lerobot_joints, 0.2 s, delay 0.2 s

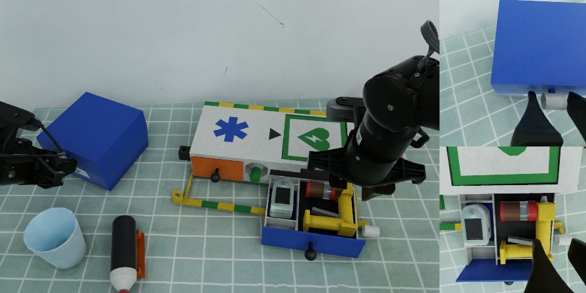R joints 28 101 -70 -5 56 35, 325 -152 98, 17 -3 -99, -19 -98 0, 31. L joints 19 103 -51 -75 31 105, 408 316 82, 63 -33 -70, -45 -89 2, 39. Camera 10 22 557, 66 3 -75, 0 -100 -4
{"right_j1.pos": 27.7, "right_j2.pos": 101.5, "right_j3.pos": -69.7, "right_j4.pos": -5.5, "right_j5.pos": 56.5, "right_j6.pos": 35.2, "right_grip.pos": 31, "left_j1.pos": 19.2, "left_j2.pos": 103.1, "left_j3.pos": -51.4, "left_j4.pos": -74.8, "left_j5.pos": 31.4, "left_j6.pos": 104.8, "left_grip.pos": 39}

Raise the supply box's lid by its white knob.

{"right_j1.pos": 27.7, "right_j2.pos": 101.5, "right_j3.pos": -69.7, "right_j4.pos": -5.5, "right_j5.pos": 56.5, "right_j6.pos": 35.2, "right_grip.pos": 32, "left_j1.pos": 18.6, "left_j2.pos": 103.0, "left_j3.pos": -51.3, "left_j4.pos": -75.2, "left_j5.pos": 30.3, "left_j6.pos": 105.5, "left_grip.pos": 0}
